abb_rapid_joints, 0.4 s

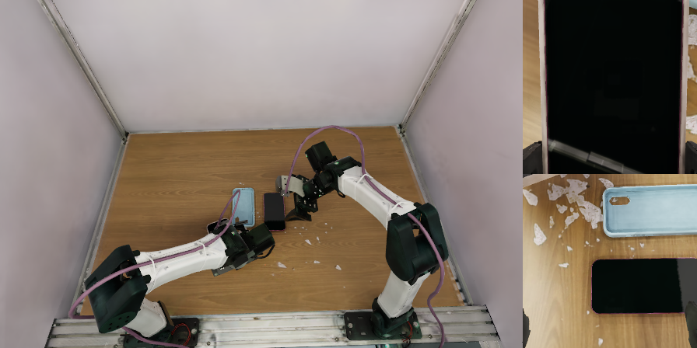R joints 24 102 79 -49 -36 -60, 320 -59 138, -1 64 -77, 100 0 -1, 87. L joints -58 89 57 -56 -22 -80, 189 115 73, 33 17 -93, 38 -92 -3, 76. Camera -123 17 952, 57 0 -82, -3 -100 -2
T_ROB_R: MoveAbsJ [24.0,102.2,79.4,-48.9,-36.0,-59.9], vmax, fine, tool0;
T_ROB_R: g_MoveTo 87.5;
T_ROB_L: MoveAbsJ [-58.2,89.0,57.1,-56.4,-21.7,-80.3], vmax, fine, tool0;
T_ROB_L: g_MoveTo 76.3;

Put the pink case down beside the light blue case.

T_ROB_R: g_MoveTo 88.8;
T_ROB_L: MoveAbsJ [-50.7,82.6,53.8,-47.6,-16.5,-46.7], vmax, fine, tool0;
T_ROB_L: g_MoveTo 36.3;
